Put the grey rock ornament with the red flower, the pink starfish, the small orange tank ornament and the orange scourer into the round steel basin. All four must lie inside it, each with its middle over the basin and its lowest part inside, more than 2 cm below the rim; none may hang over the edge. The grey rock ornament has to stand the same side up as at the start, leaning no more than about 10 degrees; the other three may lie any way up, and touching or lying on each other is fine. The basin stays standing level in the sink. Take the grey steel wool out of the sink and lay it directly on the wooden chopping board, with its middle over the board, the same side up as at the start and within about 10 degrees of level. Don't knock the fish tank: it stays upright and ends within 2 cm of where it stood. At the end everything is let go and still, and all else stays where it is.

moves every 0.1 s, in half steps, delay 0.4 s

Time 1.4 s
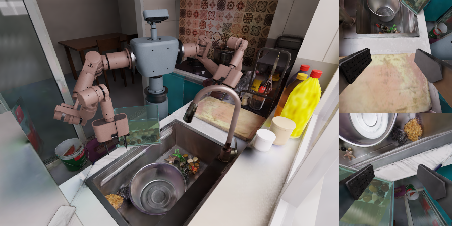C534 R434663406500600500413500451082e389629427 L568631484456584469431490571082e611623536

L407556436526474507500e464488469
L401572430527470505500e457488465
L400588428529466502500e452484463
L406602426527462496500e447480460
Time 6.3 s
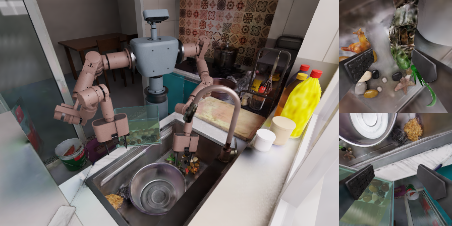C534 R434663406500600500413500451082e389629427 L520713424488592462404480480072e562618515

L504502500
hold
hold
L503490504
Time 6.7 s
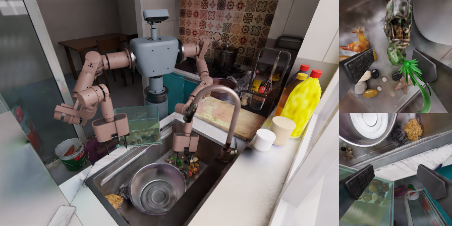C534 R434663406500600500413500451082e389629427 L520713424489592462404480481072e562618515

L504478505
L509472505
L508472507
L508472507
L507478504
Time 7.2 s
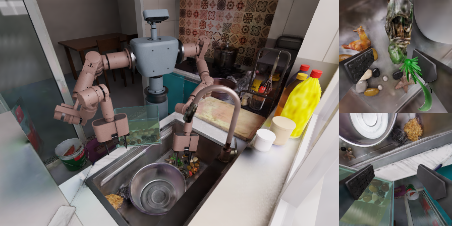C534 R434663406500600500413500451082e389629427 L520712425488592463404480481072e564618515

L507478504
L506474506e517476493
L507472504e517472493
L509472505
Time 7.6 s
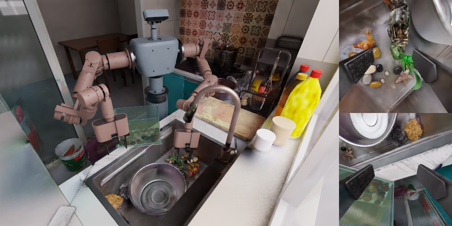C534 R434663406500600500413500451082e389629427 L522706427489592463404480481072e570614514

L506472506
L506476506
L503488495
L501498489496498503500
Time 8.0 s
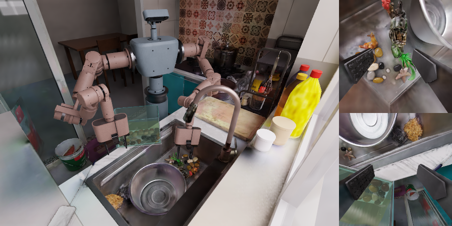C534 R434663406500600500413500451082e389629427 L523700428489592462404480481072e574610514

L501502489496498503500
L496502491496500503500
L500502491496498503500
L498500492496500503500
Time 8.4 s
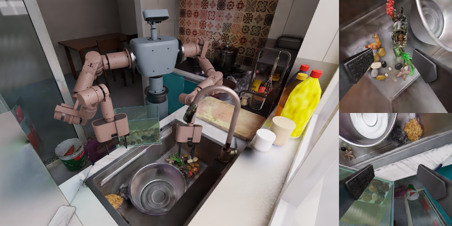C534 R434663406500600500413500451082e389629427 L523698427488591461404479480072e576609514

L499500493
L501502494496500503500
L499502493
L500502496497498501500
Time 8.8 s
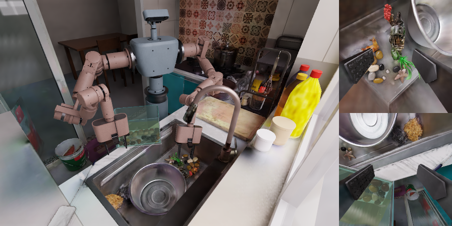C534 R434663406500600500413500451082e389629427 L523698425487590459405477480072e576610514

L500500496
L500502496
L500500496499500502500
L500500496
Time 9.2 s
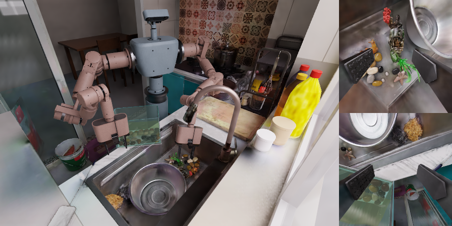C534 R434663406500600500413500451082e389629427 L523698423486589457405475480072e577611514

L498502495497500501500
L498500495e505492498
L499500497497500501500e505492498
L500500496496500503500
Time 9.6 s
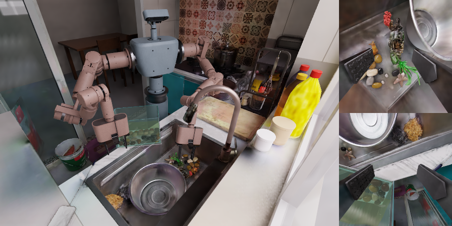C534 R434663406500600500413500451082e389629427 L523698422486588455405475480072e577611514

L503502495
L502502496
hold
hold
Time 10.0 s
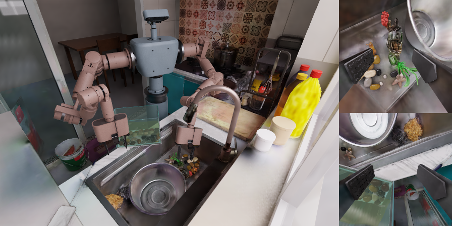C534 R434663406500600500413500451082e389629427 L523698421484587454406473481072e577611514

hold
hold
L495510497
L489520494497502501500
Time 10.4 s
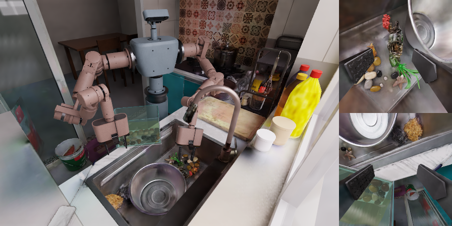C534 R434663406500600500413500451082e389629427 L524698421484587453406473481072e577611515

L484524496
L487526495
L490518497498502499500
L493516496
L494518494
L494518494
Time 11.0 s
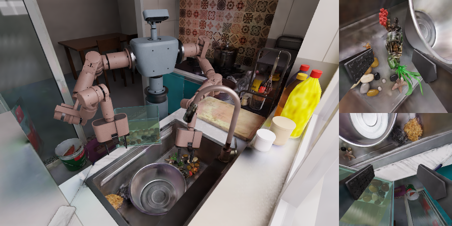C534 R434663406500600500413500451082e389629427 L522703419484586452406472482072e575614515

L494518494
L496516495
L495514497
L495510497
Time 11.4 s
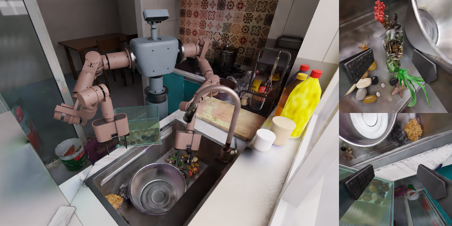C534 R434663406500600500413500451082e389629427 L521707418484586452405473483072e571616515

L496510498
L496510498
L496510498
L495510497
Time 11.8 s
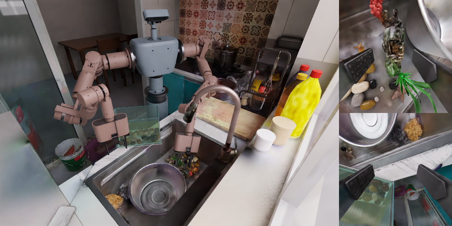C534 R434663406500600500413500451082e389629427 L520710417484586452405473483072e568617515

L497508496
L496506498
L496506498
L496506498
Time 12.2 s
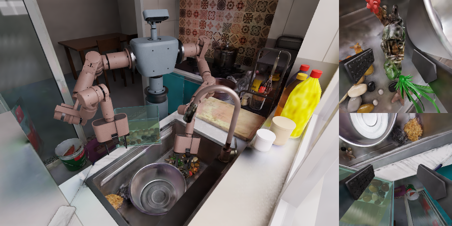C534 R434663406500600500413500451082e389629427 L519712417484586452405473483072e565619516

L498506499e497494496
L498506499e499492497
L499504497
L498504499
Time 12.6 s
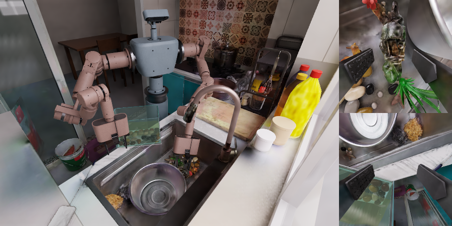C534 R434663406500600500413500451082e389629427 L519713416484586452405473483072e563619516

L498504499
L498504499
L498504499
L498504499499498502500
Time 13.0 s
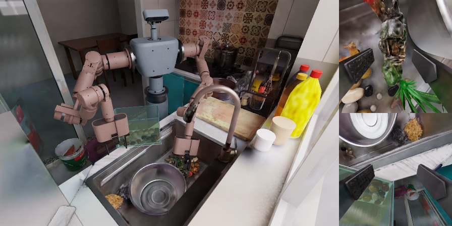C534 R434663406500600500413500451082e389629427 L519714416484586452405473483072e562619515

L496504498
L498506499
L500504500
hold
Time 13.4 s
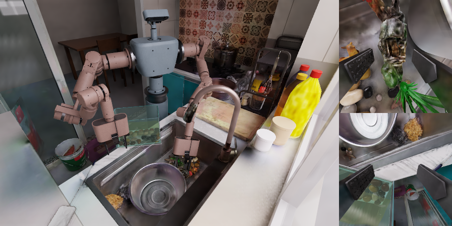C534 R434663406500600500413500451082e389629427 L518715416484586452406472482072e561619516

hold
hold
hold
L500500500500500500460
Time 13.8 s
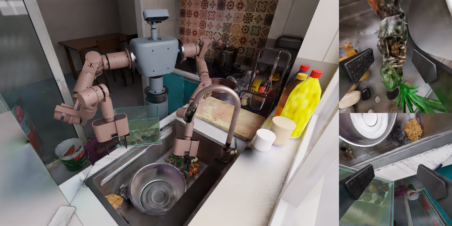C534 R434663406500600500413500451082e389629427 L518716416484586451406472482072e560620516

L500500500500500500460
L500502500500500500460
L500500500500500500460
L500500500500500500460
L507490499
L512480502
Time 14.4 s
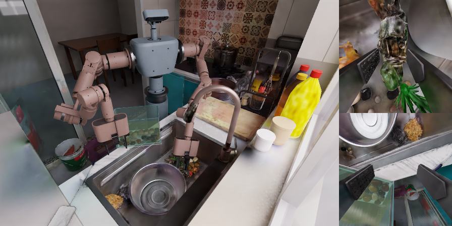C534 R434663406500600500413500451082e389629427 L518716416484586451406472482051e560620516

L516474500
L519474499
L516474500
L518474501
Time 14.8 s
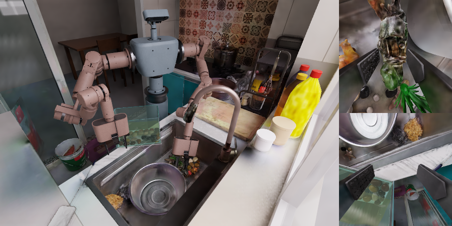C534 R434663406500600500413500451082e389629427 L518714416483586452406471482051e562619515

L516476500
L510488499
L503496499
hold
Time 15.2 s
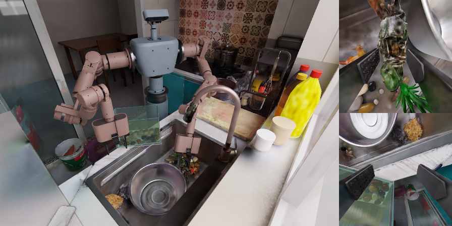C534 R434663406500600500413500451082e389629427 L521709417483586452406472482051e568616515

hold
hold
hold
L517466486498506495490e507478492
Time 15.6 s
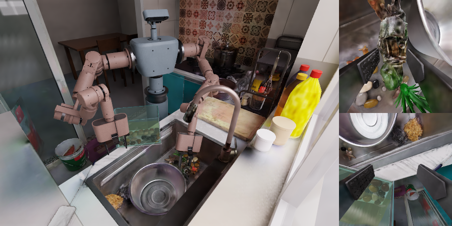C534 R434663406500600500413500451082e389629427 L522707417483586452406472482051e571613514

L544400465493516483490e526436485
L550382459490516481490e534426484
L527434476493508492490e520460493
L506482494
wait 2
